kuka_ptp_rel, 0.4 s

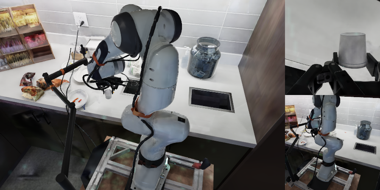R joints 1 7 46 -143 -1 152 23, 317 371 92, -2 11 -99, -42 90 10, 49. Camera -397 -75 877, 68 21 -71, 29 -96 0

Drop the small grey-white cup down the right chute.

PTP_REL {A1 -2.37, A2 -2.43, A3 -0.16, A4 -1.79, A5 3.21, A6 -0.33, A7 -4.77}
